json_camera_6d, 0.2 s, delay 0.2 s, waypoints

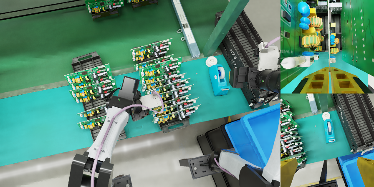R 355 -56 680, -1 -18 98, 100 -1 1, 94. L 25 57 880, 48 10 87, 29 92 -26, 2. Camera 939, 0 -31 -95
{"right": {"position": [0.355, -0.056, 0.680], "rotation": [-0.004, -0.983, -0.182, 1.000, -0.005, 0.005], "gripper": 0.094}, "left": {"position": [0.025, 0.057, 0.880], "rotation": [0.829, -0.379, -0.411, 0.291, 0.920, -0.262], "gripper": 0.002}}

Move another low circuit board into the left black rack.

{"right": {"position": [0.355, -0.056, 0.680], "rotation": [-0.010, -0.983, -0.182, 1.000, -0.012, 0.008], "gripper": 0.094}, "left": {"position": [-0.001, 0.067, 0.877], "rotation": [0.833, -0.378, -0.404, 0.292, 0.920, -0.259], "gripper": 0.000}}
